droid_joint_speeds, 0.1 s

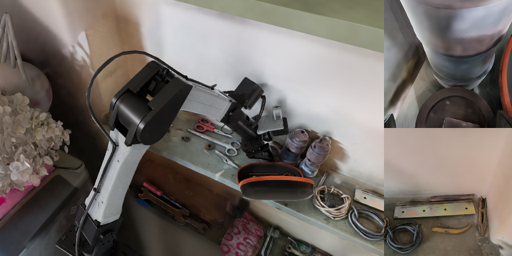R joints -18 52 66 -48 -16 -9, 276 -353 761, 84 1 -54, 0 -100 -2, 98. L joints -19 122 81 -13 31 38, 454 64 494, 30 -64 -70, -91 -40 -2, 67. Camera -118 8 1149, 60 32 -74, 48 -88 1

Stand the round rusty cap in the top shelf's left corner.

[0.00, 0.00, 0.00, 0.00, 0.00, 0.00, 0.00, 0.07, -0.04, -0.19, -0.03, 0.03, 0.07, 0.31]
